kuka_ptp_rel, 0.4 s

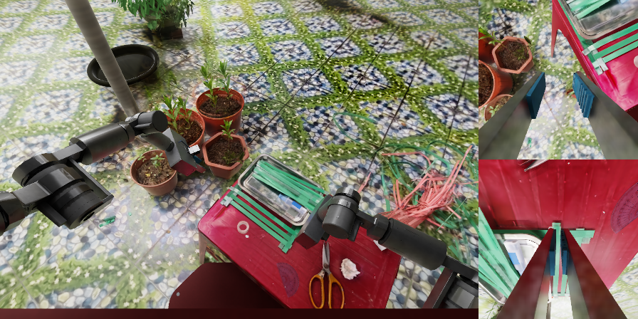R joints 126 -78 25 82 36 -83 7, 309 -214 64, 7 9 -99, -78 62 0, 6. L joints -142 -101 133 -16 -54 48 55, 543 145 120, 19 -42 -89, -91 -41 0, 35. Torso joints 16. Base. Camera 60 -1 815, 59 0 -81, 0 -100 0

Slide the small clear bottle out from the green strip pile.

R: PTP_REL {A1 4.92, A2 -1.44, A3 0.40, A4 -13.46, A5 6.14, A6 10.20, A7 -10.55}
R: GRIP(4.3)
L: GRIP(35.4)
